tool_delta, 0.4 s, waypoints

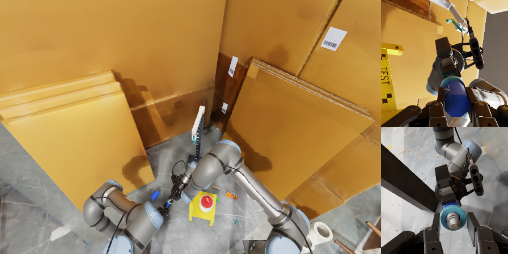R -118 1187 428, -56 63 -53, -32 43 85, 35. L -146 1220 400, 56 -64 53, -64 -74 -21, 27. Camera 1576, 1 72 70, 100 -2 0

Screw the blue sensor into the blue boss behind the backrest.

R487500435501491487499 L513473512517481498473
